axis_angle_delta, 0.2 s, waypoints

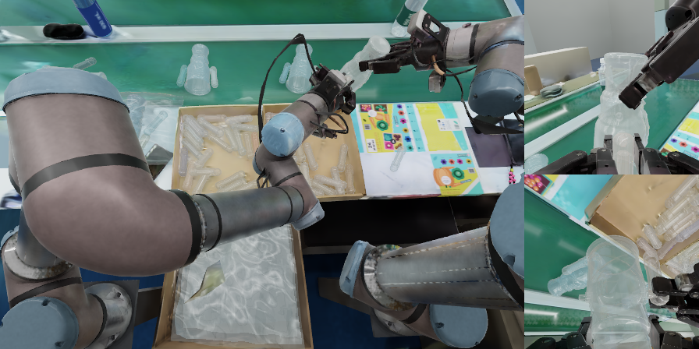R 582 -309 238, 41 69 -60, -72 65 24, 59. L 545 -256 204, 70 -63 -33, -70 -70 -15, 24. Camera 86 -9 757, 35 -3 -94, -4 -100 2

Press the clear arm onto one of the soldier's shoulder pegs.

right position: -0.2 0.3 -0.2; rotation: 0.63 0.71 0.30 0.6; gripper: 2.0
left position: -0.5 0.3 0.3; rotation: -0.01 -0.06 -1.00 0.4; gripper: 5.0
